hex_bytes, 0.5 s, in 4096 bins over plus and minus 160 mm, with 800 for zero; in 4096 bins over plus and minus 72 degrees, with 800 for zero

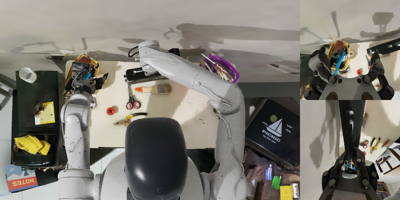R 5 1539 392, 2 100 7, 17 7 -98, 14. L -242 1511 374, 12 57 81, 99 -2 -13, 121. Camera 1758, 0 99 17, 100 0 0

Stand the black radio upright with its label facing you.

8145D19057FE8068E7FFF800800800800800800000
